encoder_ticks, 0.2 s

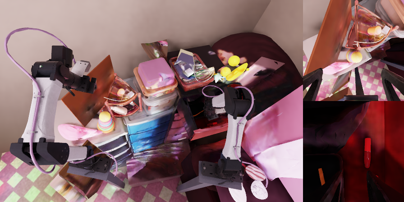R joints 8 135 65 -10 21 73, 392 -385 100, 18 -35 -92, -95 -30 -7, 37. L joints 12 75 91 -79 5 12, 282 347 515, 46 -5 -89, -14 -99 -2, 90. Camera -149 28 1092, 54 1 -84, 6 -100 2
2141,3581,2792,1929,2282,2883,37,2184,2904,3088,1149,2107,2185,90

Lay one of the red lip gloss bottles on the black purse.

2130,3641,2795,1941,2297,2871,36,2184,2904,3088,1149,2107,2185,90
